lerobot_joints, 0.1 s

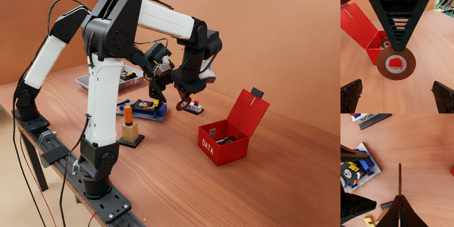R joints 1 103 84 -60 -19 12, 376 -188 155, 18 32 -93, -13 -93 -35, 3. L joints -29 129 89 -6 62 50, 389 -124 137, -12 -93 -34, -97 18 -14, 82. Camera -183 -695 521, 60 62 -50, 72 -70 0
{"right_j1.pos": 1.3, "right_j2.pos": 103.0, "right_j3.pos": 83.9, "right_j4.pos": -59.6, "right_j5.pos": -19.0, "right_j6.pos": 11.9, "right_grip.pos": 3, "left_j1.pos": -29.1, "left_j2.pos": 128.6, "left_j3.pos": 88.6, "left_j4.pos": -5.8, "left_j5.pos": 62.3, "left_j6.pos": 50.5, "left_grip.pos": 90}

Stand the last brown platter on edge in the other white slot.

{"right_j1.pos": 1.0, "right_j2.pos": 103.1, "right_j3.pos": 84.0, "right_j4.pos": -59.5, "right_j5.pos": -18.5, "right_j6.pos": 11.9, "right_grip.pos": 0, "left_j1.pos": -29.1, "left_j2.pos": 128.6, "left_j3.pos": 88.6, "left_j4.pos": -5.8, "left_j5.pos": 62.3, "left_j6.pos": 50.5, "left_grip.pos": 87}
